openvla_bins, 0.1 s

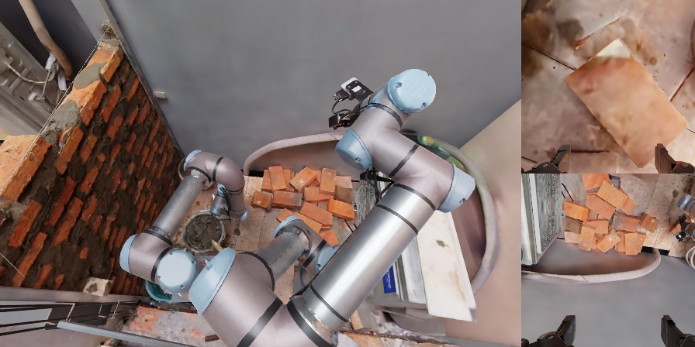R 269 -147 733, 1 -1 100, -100 4 1, 88. L -209 174 1661, 0 30 95, -32 -90 29, 88. Camera 1615, -1 -49 -87

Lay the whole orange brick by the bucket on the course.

128 128 128 128 128 128 255 127 128 128 126 122 109 255
